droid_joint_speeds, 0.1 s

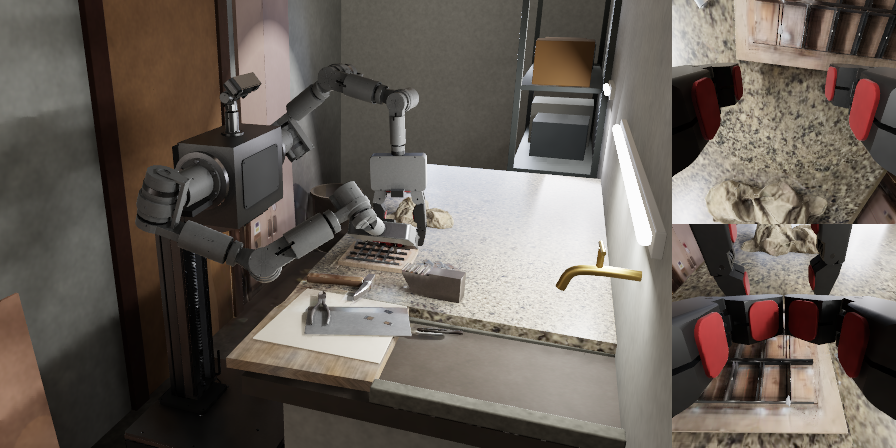R joints 160 -101 53 53 80 -73 132, 484 148 54, -2 88 -47, 100 2 0, 1. L joints 143 -98 -97 -48 2 -76 -108, 476 222 35, 5 1 -100, -100 -8 -6, 106. Camera 936 -1679 798, -32 88 -34, 94 34 0

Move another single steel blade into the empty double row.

[-0.02, 0.00, 0.00, 0.00, 0.00, 0.01, -0.01, 1.00, 0.00, 0.00, 0.00, 0.00, 0.00, 0.00, 0.00, 0.00]
